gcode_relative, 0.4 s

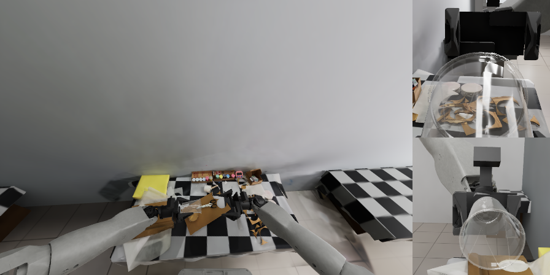R 395 -26 315, -10 97 20, 99 10 1, 89. L 387 139 296, 13 -99 4, -99 -13 2, 56. Base. Camera 156 60 973, 77 0 -64, 0 -100 0

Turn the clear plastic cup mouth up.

T1 G91 G1 X0.0 Y0.0 Z0.0 A0.0 B0.0 C0.0 S89.9
T2 G91 G1 X-13.3 Y-14.5 Z12.3 A-5.9 B-2.0 C-1.6 S56.3
